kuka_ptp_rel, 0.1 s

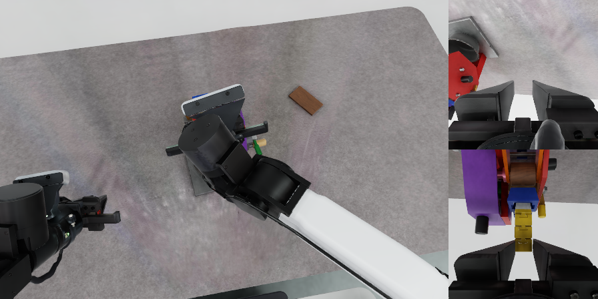R joints 43 105 99 -34 30 23, 424 -15 272, 83 9 -55, -11 99 1, 22. L joints -12 72 67 -48 5 -5, 324 216 208, 56 -22 -80, 19 97 -14, 22. Camera 162 1 748, 38 -6 -92, -16 -99 0

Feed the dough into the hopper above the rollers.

R: PTP_REL {A1 0.00, A2 -0.15, A3 -0.84, A4 0.74, A5 0.00, A6 0.00}
R: GRIP(20.3)
L: GRIP(23.1)
